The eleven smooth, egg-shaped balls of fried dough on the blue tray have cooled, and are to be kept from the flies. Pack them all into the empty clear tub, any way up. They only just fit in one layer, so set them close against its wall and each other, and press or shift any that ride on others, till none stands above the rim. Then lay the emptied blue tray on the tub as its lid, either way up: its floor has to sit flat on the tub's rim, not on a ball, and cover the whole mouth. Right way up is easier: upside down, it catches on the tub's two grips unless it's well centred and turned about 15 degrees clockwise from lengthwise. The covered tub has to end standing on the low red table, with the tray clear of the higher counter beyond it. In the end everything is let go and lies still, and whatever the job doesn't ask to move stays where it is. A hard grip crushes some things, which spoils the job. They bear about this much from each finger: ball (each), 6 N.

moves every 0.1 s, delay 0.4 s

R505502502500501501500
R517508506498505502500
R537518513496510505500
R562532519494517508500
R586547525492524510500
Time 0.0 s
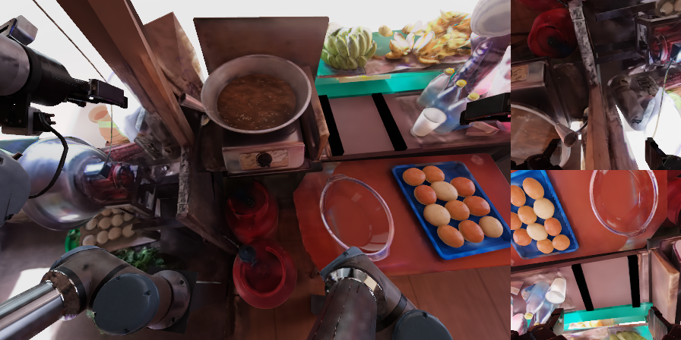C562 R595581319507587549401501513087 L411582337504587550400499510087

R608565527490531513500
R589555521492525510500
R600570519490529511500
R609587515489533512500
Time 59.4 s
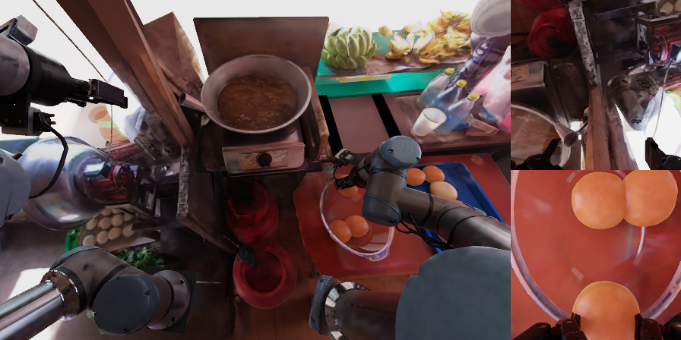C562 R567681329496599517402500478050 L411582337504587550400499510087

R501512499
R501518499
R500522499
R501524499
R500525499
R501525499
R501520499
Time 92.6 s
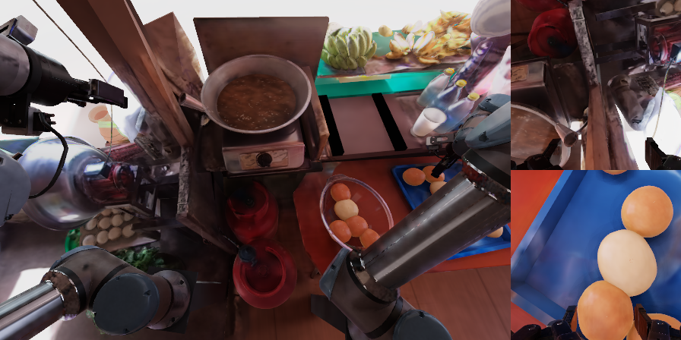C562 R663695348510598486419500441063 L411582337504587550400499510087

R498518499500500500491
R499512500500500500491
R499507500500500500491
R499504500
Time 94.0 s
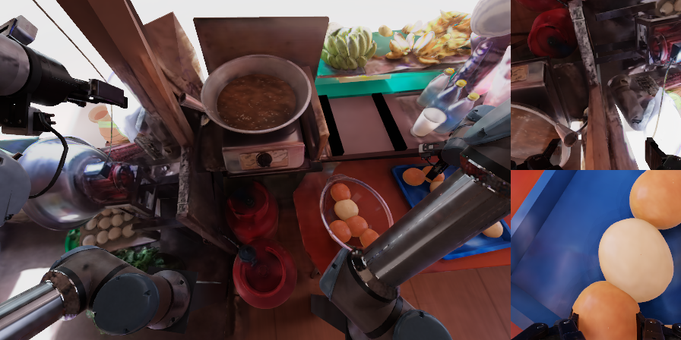C562 R662705348511598486421500439054 L411582337504587550400499510087

R501465501
R502452501
R492439494500492500500
R481429487500484500500
R466429476500477500500
R453432467500472500500
R460450472500477500500
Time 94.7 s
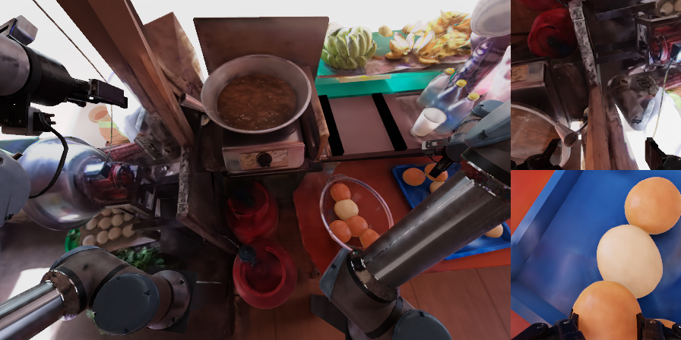C562 R662698348511598486421500439054 L411582337504587550400499510087

R471467479500484500500
R483482488500490500500
R491491494500495500500
R496495497
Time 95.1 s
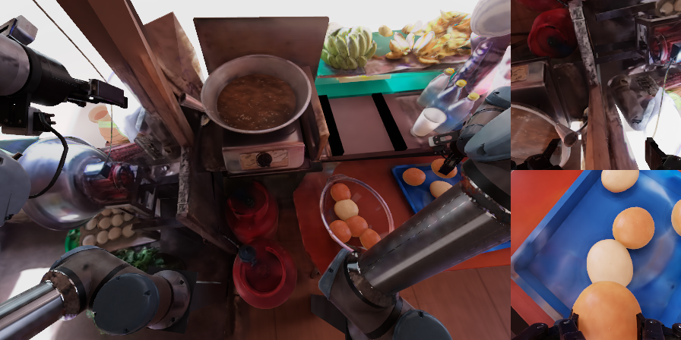C562 R655681343513598488432500427054 L411582337504587550400499510087

R498497499
hold
hold
hold
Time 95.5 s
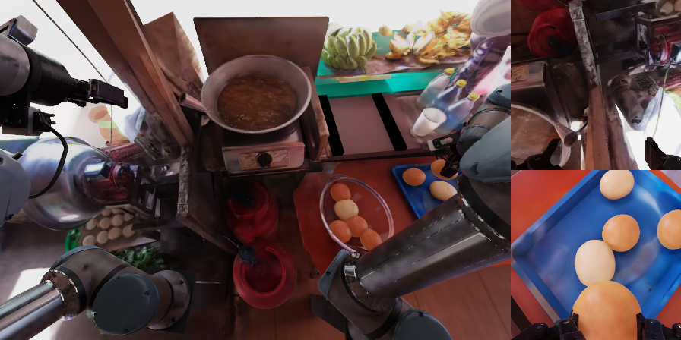C562 R650676339514598489440500420054 L411582337504587550400499510087

hold
hold
R496500498500499500500
R483499491500494500500
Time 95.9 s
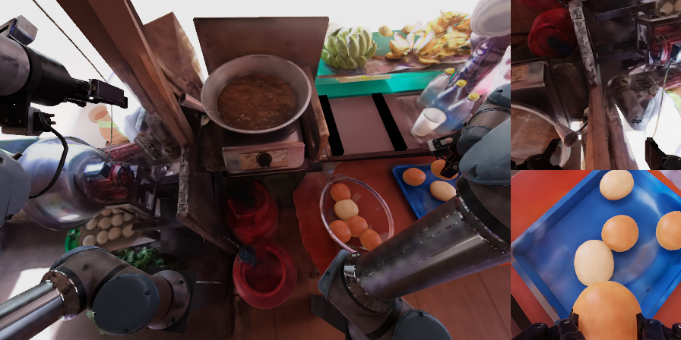C562 R649675339514598489441500419054 L411582337504587550400499510087

R463497481501486501500
R439496467501477501500
R418497454501469501500
R401501440501463500500
R391506430500459500500
R414507443500467500500
R414512438500466500500
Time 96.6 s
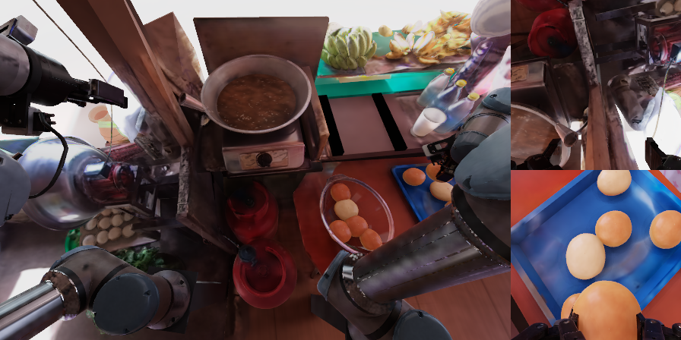C562 R642674335514599491449500414054 L411582337504587550400499510087

R417517436500467499500
R418521434500467499500
R426522438500469499500
R443520451500476499500
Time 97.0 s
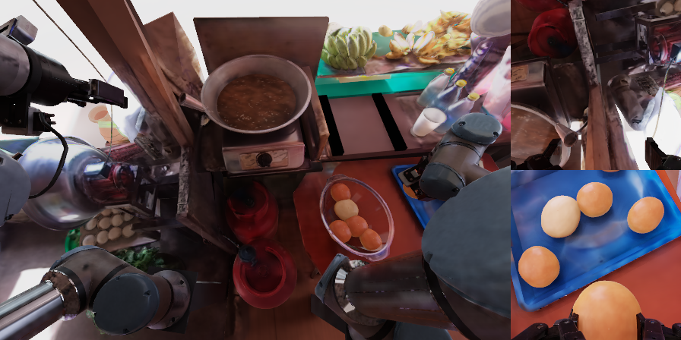C562 R618675320516599496477500403054 L411582337504587550400499510087

R462514467500484499500
R478509480500490500500
R488505490500495500500
R494502495
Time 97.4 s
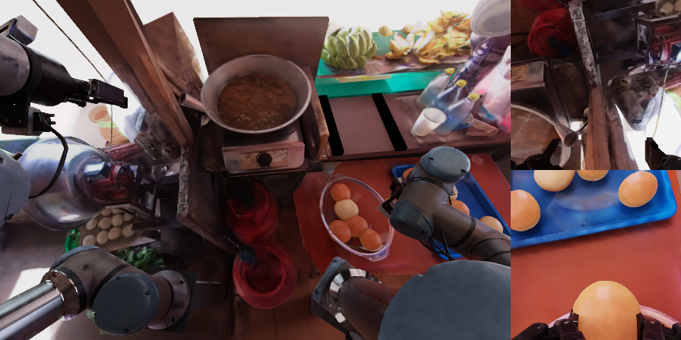C562 R599679305517599501504500400054 L411582337504587550400499510087

R497501498
hold
hold
hold
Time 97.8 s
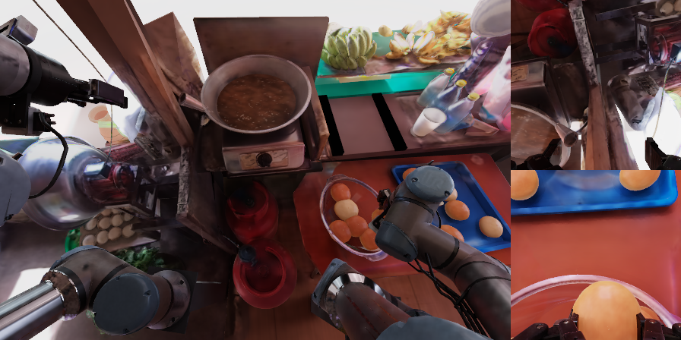C562 R592681299517599502515500401054 L411582337504587550400499510087

hold
hold
R501506500
R501512500
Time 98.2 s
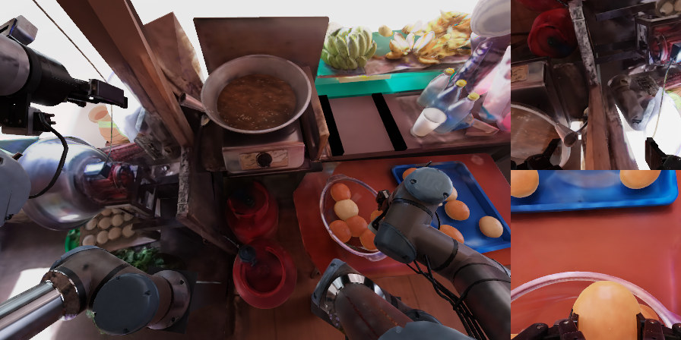C562 R591682298517599503515500401054 L411582337504587550400499510087

R501518499
R500522499
R500524499
R500524499
R500525499
R500519500
R500520500
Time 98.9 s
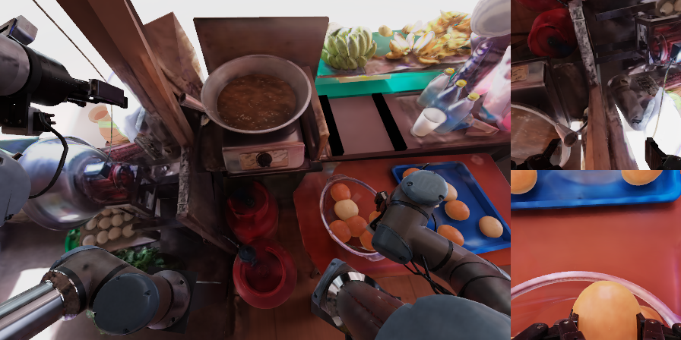C562 R591685298517599503515500401054 L411582337504587550400499510087

R500520500
R500522500
R500523499
R500524499
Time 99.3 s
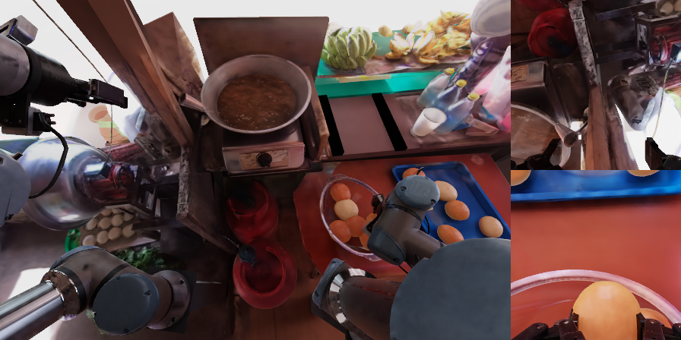C562 R591691298517599503515500401054 L411582337504587550400499510087

R500521499
R500515500500500500506
R500510500500500500506
R500505500500500500506
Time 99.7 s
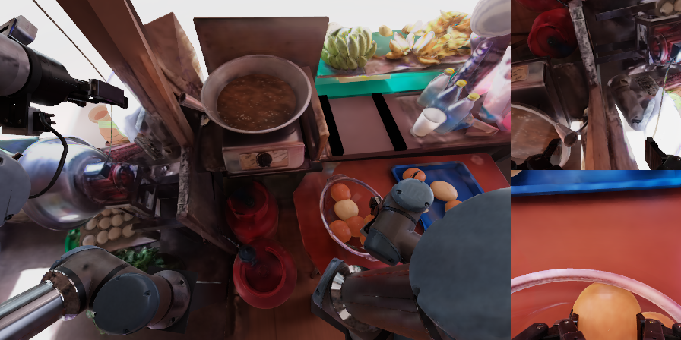C562 R591696298517599503515500401054 L411582337504587550400499510087

R500503500500500500506
hold
hold
hold
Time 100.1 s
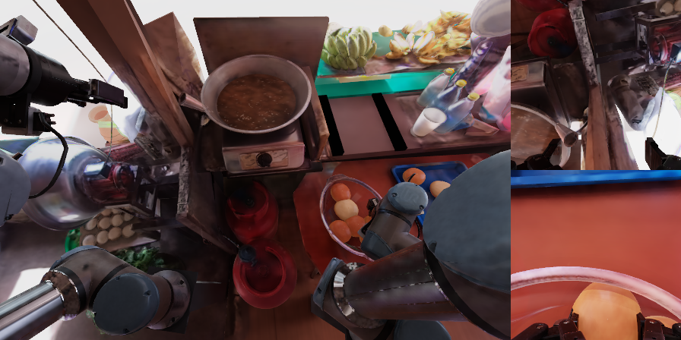C562 R591700298517599503515500401056 L411582337504587550400499510087

hold
hold
hold
hold
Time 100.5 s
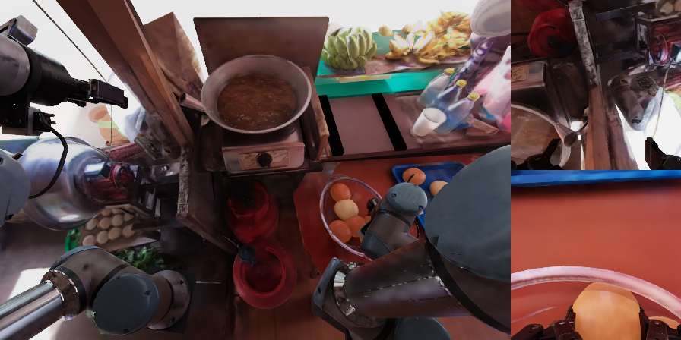C562 R591700298517599503515500401060 L411582337504587550400499510087

R500487500
R500474500
R501456500
R501442501
R513430498501508502500
R525423496502515505500
R543425493503522507500
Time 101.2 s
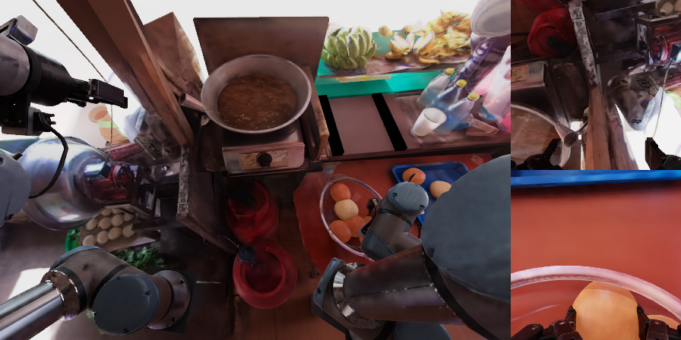C562 R591698298517599502515500401060 L411582337504587550400499510087

R557429490504527509500
R548448491503522507500
R535465493502516505500
R521480496501509503500
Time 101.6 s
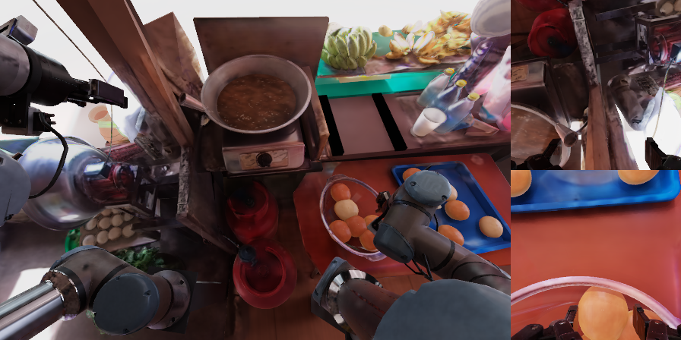C562 R594683298515599502511501401060 L411582337504587550400499510087

R511490498501505501500
R506495499
R503497500
R502498500
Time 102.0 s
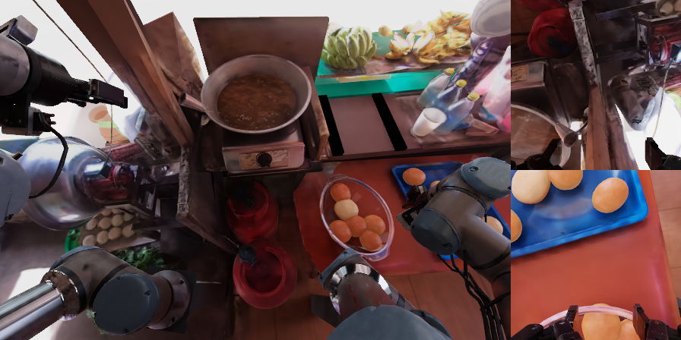C562 R605670296510600502492503400060 L411582337504587550400499510087

hold
hold
hold
hold
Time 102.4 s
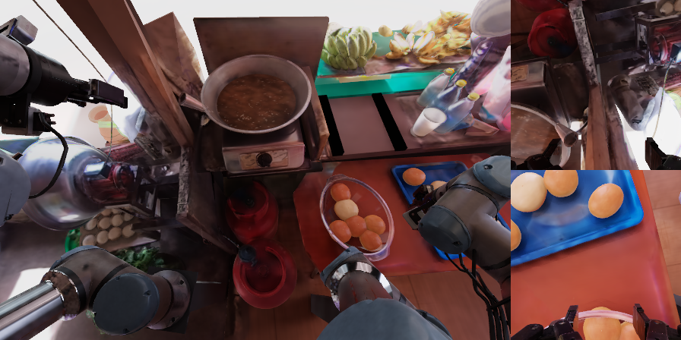C562 R607668296509600502489503401060 L411582337504587550400499510087

hold
R505503501500502501500
R522509504501510504500
R547518505502521508500
R576530504504534512500
R600544498505545515500
R615556489506551517500
R592547487505541513500
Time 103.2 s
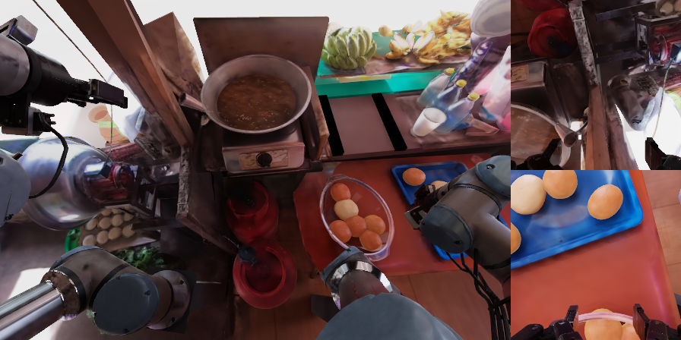C562 R609668296508600503486504401060 L411582337504587550400499510087

R590552479505540513500
R579551475505536512500
R565544476505530510500
R546532481503522507500
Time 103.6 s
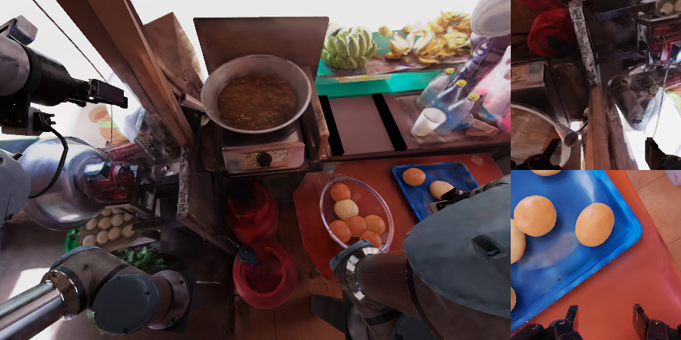C562 R630677297498600505454504411060 L411582337504587550400499510087

R528521487502514504500
R515511492501507502500
R508506496501504501500
R504503498
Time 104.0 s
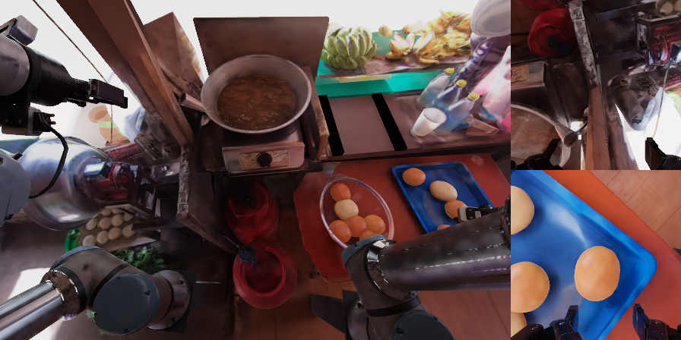C562 R649689292490599511430501429060 L411582337504587550400499510087

R502501499
hold
hold
hold
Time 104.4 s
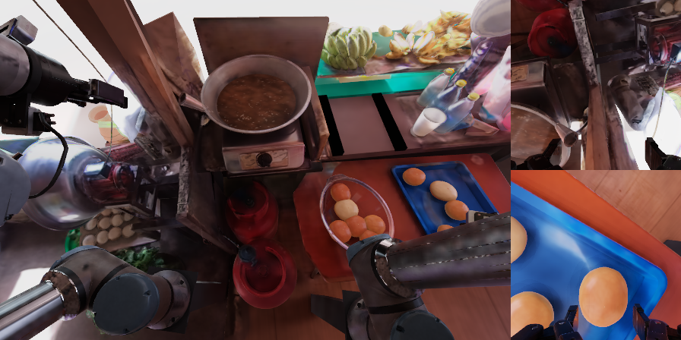C562 R654693290489599513424500435060 L411582337504587550400499510087

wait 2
R499506500
R499512500
R500518499500499500500
R499520499
R499522499
R499523499
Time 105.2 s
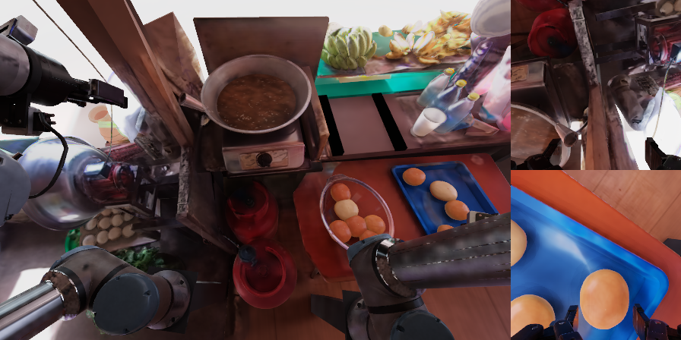C562 R655693290489598514423500436060 L411582337504587550400499510087

R498524499
R498523499
R498518500499499500488
R499512500499499500488
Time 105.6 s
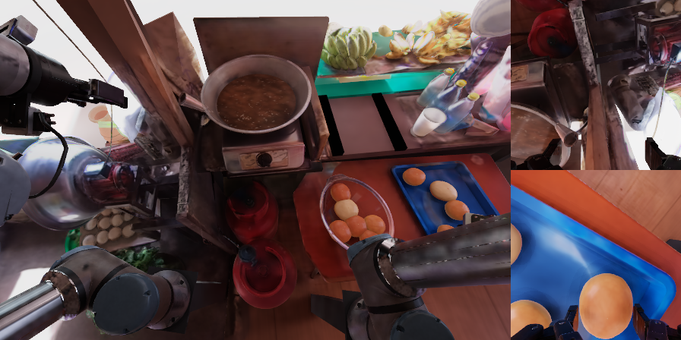C562 R655697290489598514423500436060 L411582337504587550400499510087

R499507500499499500488
R498504500
R499502500
hold
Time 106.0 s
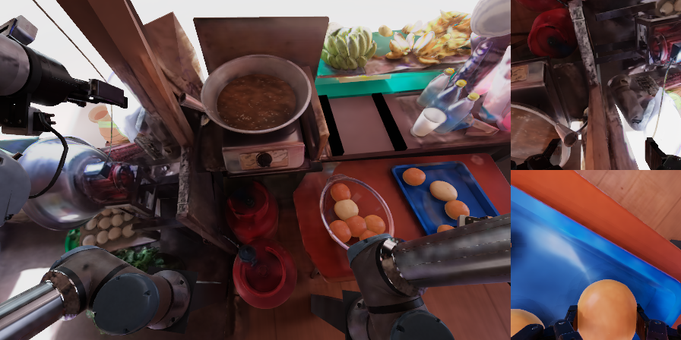C562 R655702289489598514423500436060 L411582337504587550400499510087

hold
hold
hold
hold
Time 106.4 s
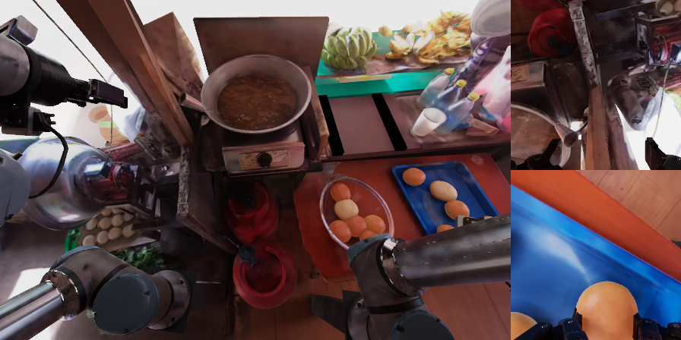C562 R655704289489599513424500435048 L411582337504587550400499510087

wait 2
R500490500
R500480500
R500465500
R501454500
R489440505501508500500
R478430511501516500500
R461430520501524500500
R448432526500529500500
R454451522500523500500
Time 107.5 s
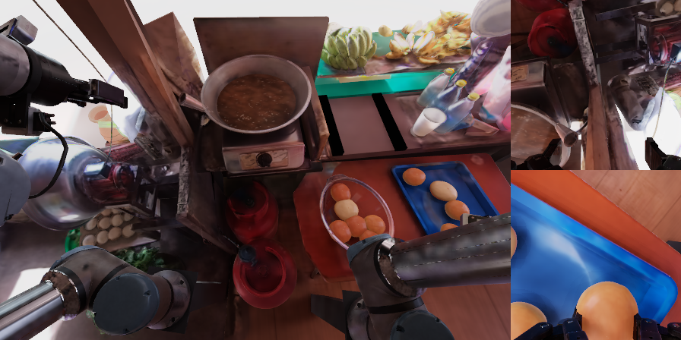C562 R655697289489599513424500435048 L411582337504587550400499510087

R466468515500517500500
R480483509500510500500
R489492504500505500500
R495496502
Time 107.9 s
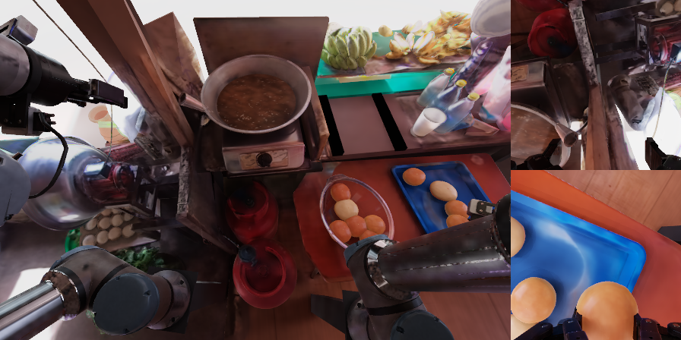C562 R647681293491598515414500449048 L411582337504587550400499510087

R497498501
hold
hold
hold
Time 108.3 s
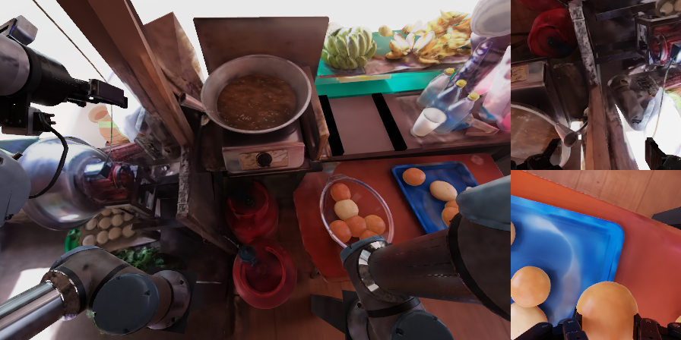C562 R641675296493599516409500458048 L411582337504587550400499510087

hold
hold
R500501500
R499501502500501500500
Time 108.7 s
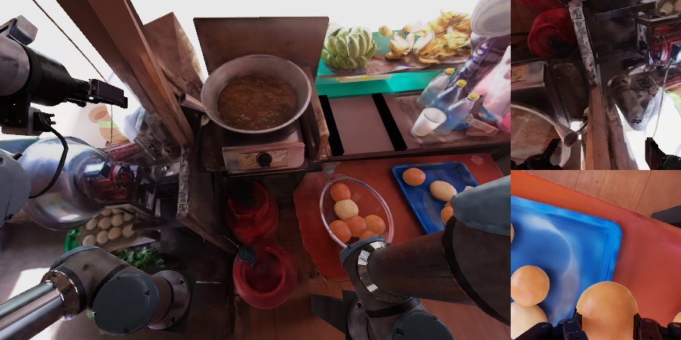C562 R640674296493599516409500459048 L411582337504587550400499510087

R497502504499503500500
R494502507499506501500
R490502510498509501500
R487503513497511501500
R483504515497514500500
R480504518496516500500
R477505520496518500500
R474505521496520500500
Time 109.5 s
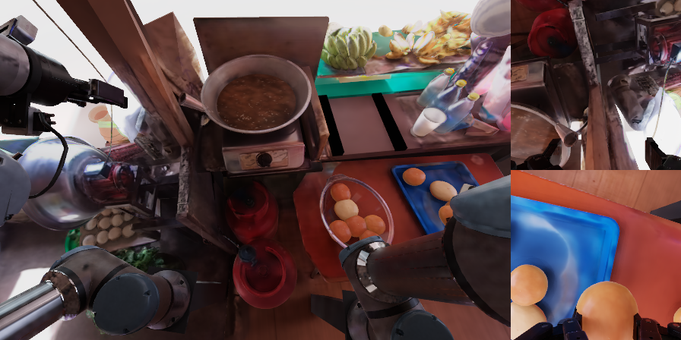C562 R639675298493599515407499463048 L411582337504587550400499510087

R471505523496522500500
R468505524496524499500
R466505524496525499500
R464505524496526499500
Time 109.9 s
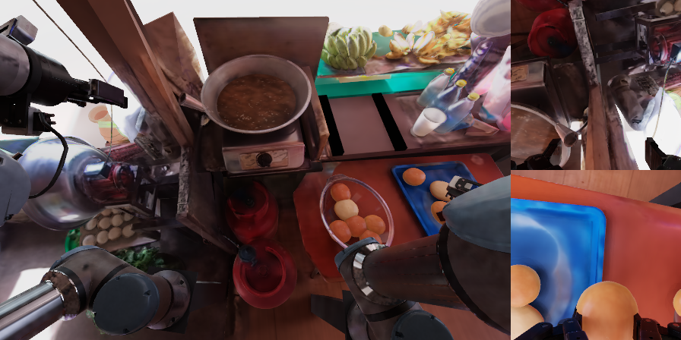C562 R634676302494599513403498475048 L411582337504587550400499510087

R462505524497527498500
R460505524497528498500
R459505523498529498500
R457505523498529497500
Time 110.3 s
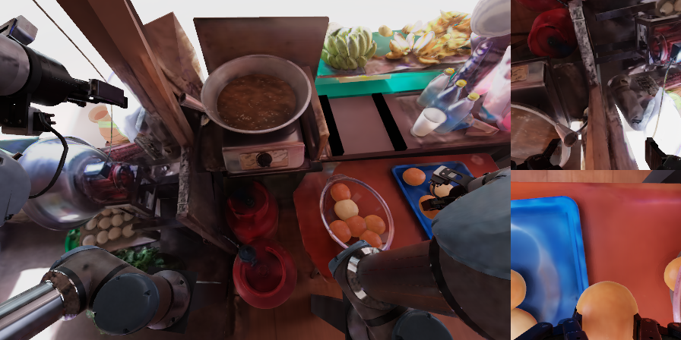C562 R627677308497599511400497494048 L411582337504587550400499510087

R457505521499529497500
R456505520500529497500
R456505519500529497500
R456504517501529497500
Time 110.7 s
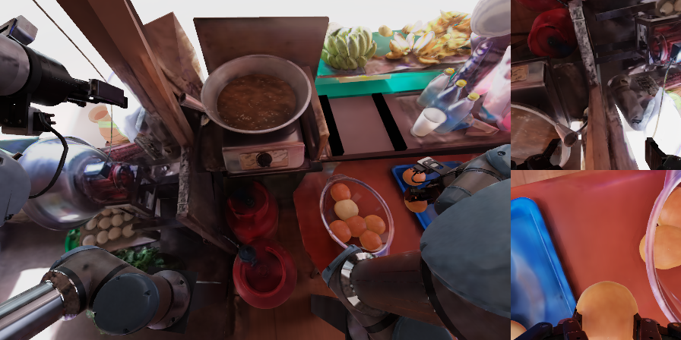C562 R617678313500600508401499517048 L411582337504587550400499510087

R456504516502528497500
R457503514502528497500
R458503512503526497500
R460503510503525497500
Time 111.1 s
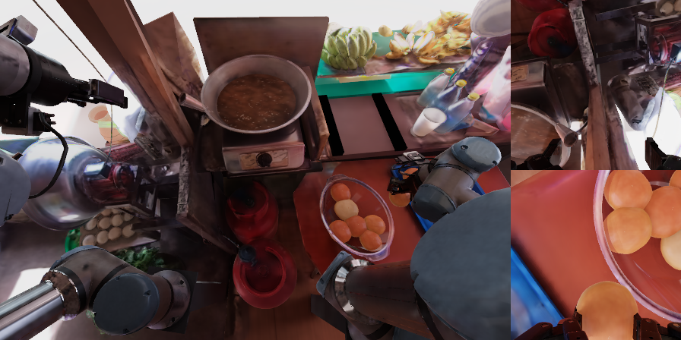C562 R607679318504600507408501540048 L411582337504587550400499510087

R462502509504524497500
R465502508504522498500
R468502506504520498500
R471501505504518498500
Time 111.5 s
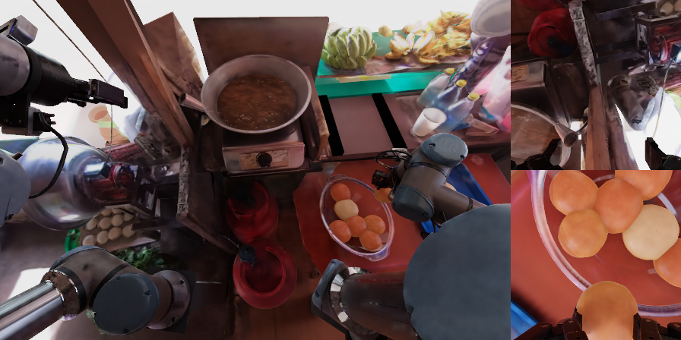C562 R596680322508599507420502560048 L411582337504587550400499510087

R475501504503515499500
R479501503503513499500
R483501502502510499500
R488500502502508499500
